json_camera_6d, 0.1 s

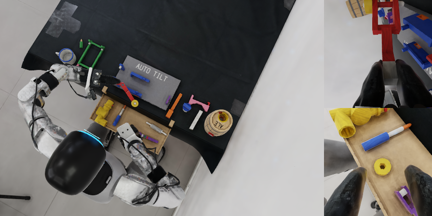R -143 91 1226, -37 -46 81, 85 -52 9, 45. L -170 -96 1145, 97 17 18, -16 -12 98, 14. Camera 1220, 0 -19 -98
{"right": {"position": [-0.143, 0.091, 1.226], "rotation": [-0.381, -0.718, -0.582, 0.846, -0.525, 0.094], "gripper": 0.045}, "left": {"position": [-0.170, -0.096, 1.145], "rotation": [-0.186, 0.978, 0.093, -0.162, -0.124, 0.979], "gripper": 0.014}}

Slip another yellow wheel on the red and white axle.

{"right": {"position": [-0.146, 0.089, 1.238], "rotation": [-0.380, -0.723, -0.578, 0.847, -0.522, 0.097], "gripper": 0.046}, "left": {"position": [-0.170, -0.096, 1.145], "rotation": [-0.186, 0.978, 0.093, -0.163, -0.124, 0.979], "gripper": 0.000}}
